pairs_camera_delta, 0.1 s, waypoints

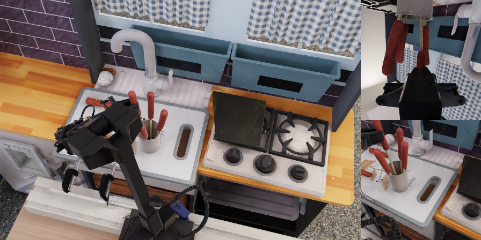R -106 -31 865, 85 -42 32, -53 -66 53, 11. Camera 878, 1 -55 -84

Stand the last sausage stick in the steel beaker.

position x=-6 y=+15 z=+23 rotation rx=-0.2 ry=+0.2 rz=+0.1 grip=-5
